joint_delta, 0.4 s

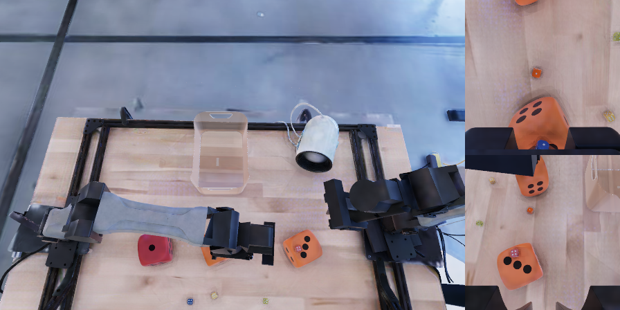R joints -5 53 47 -49 0 1, -9 -250 177, -2 57 -82, 100 3 0, 27. L joints 0 133 120 -71 0 0, -54 32 100, -1 -12 -99, -99 12 0, 13. Camera -144 5 884, 40 -2 -91, -2 -100 1

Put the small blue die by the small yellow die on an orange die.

R500500500500500500499 L501503508488501503487
